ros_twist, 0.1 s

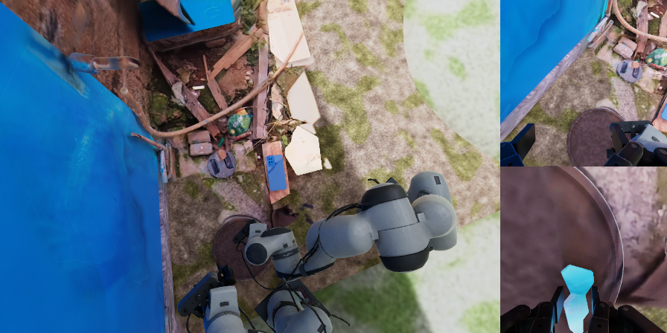R 268 196 106, -4 -6 -100, 6 -100 5, 36. L 343 363 502, 47 -2 -88, 2 -100 3, 88. Camera 415 130 1429, 10 -9 -99, -67 -74 0

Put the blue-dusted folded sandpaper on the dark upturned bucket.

right_twist: {linear: {x: -0.001, y: 0.002, z: -0.013}, angular: {x: 0.00, y: 0.00, z: 0.00}}
right_gripper: {position: 0.000}
left_twist: {linear: {x: 0.000, y: 0.000, z: 0.000}, angular: {x: 0.00, y: 0.00, z: 0.00}}
left_gripper: {position: 0.088}
